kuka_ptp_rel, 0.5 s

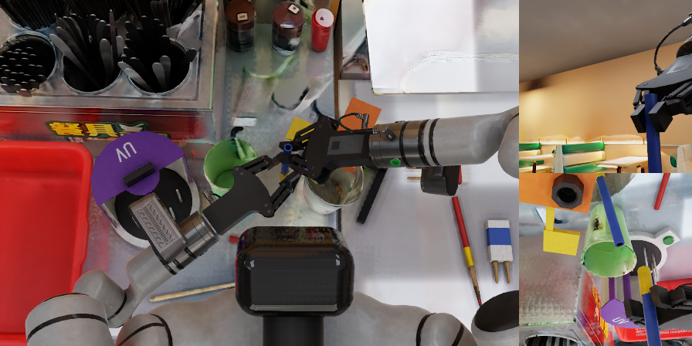R joints 41 47 -119 -123 -63 -34 -32, 276 -3 327, 16 80 -57, -98 20 0, 11. L joints 24 -115 119 93 43 53 -54, 276 -1 260, 57 -80 17, -81 -58 -1, 27. Camera -62 38 1220, 33 0 -95, -1 -100 0

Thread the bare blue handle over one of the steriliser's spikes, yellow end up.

R: GRIP(0.0)
L: PTP_REL {A1 -0.01, A2 0.09, A3 0.00, A4 0.09, A5 -0.09, A6 -0.05, A7 0.03}
L: GRIP(0.0)
